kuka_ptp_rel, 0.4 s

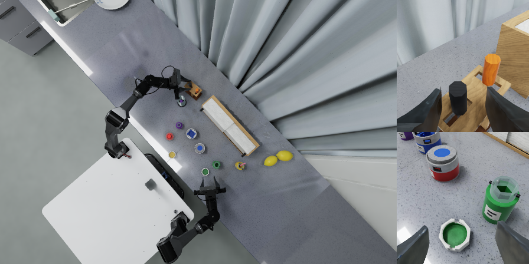R joints -13 78 -44 68 56 -102, 305 -200 95, 50 67 -55, 80 -60 1, 56. L joints 14 120 -102 -67 50 82, 569 268 121, 71 -56 -44, -61 -79 1, 41. Camera 358 -55 1299, 6 7 -100, 75 -66 0

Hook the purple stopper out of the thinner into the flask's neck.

R: GRIP(56.1)
L: PTP_REL {A1 -5.27, A2 -1.98, A3 -10.52, A4 18.53, A5 5.82, A6 -23.66}
L: GRIP(41.6)
